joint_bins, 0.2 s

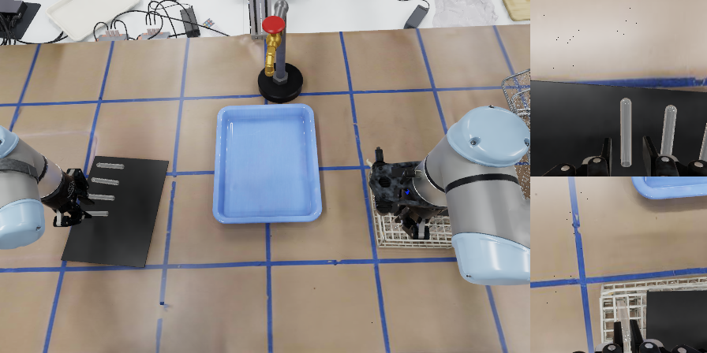R joints 86 -102 129 -118 -90 -91, 372 -267 155, 0 0 -100, 100 -6 0, 10. L joints -66 -99 -129 -42 90 -64, 446 427 47, 0 0 -100, 100 -3 0, 31. Camera 176 -17 806, 41 2 -91, -2 -100 -3

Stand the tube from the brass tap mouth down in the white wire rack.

128 129 130 125 128 128 0 128 123 126 135 128 128 88
